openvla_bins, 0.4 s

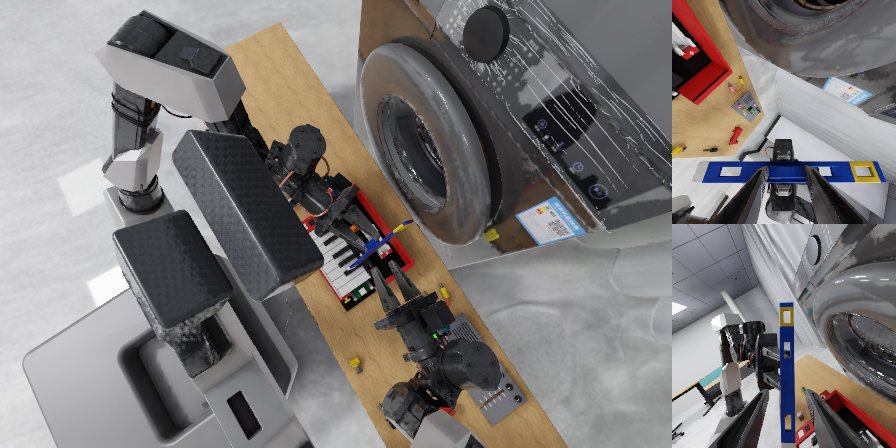R 82 79 552, -44 -85 28, 78 -20 60, 30. L 54 29 561, 77 64 4, 44 -49 -75, 28. Camera 1167, 0 -23 -97

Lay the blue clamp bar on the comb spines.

130 132 127 128 128 128 86 128 128 128 128 128 128 41
